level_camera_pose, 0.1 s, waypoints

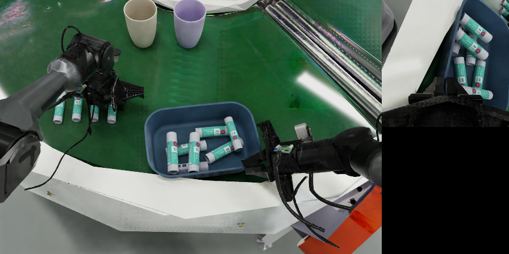R 159 660 268, -64 75 17, -35 -49 80, 4. L -147 716 436, 0 100 10, -100 1 -3, 26. Camera 730, 5 88 47, 100 -6 0
R540665317436575517465451580004 L463679359500600510400501497026

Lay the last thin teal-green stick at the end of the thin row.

R540665317437576518464452580001 L467660359506597524400508495025
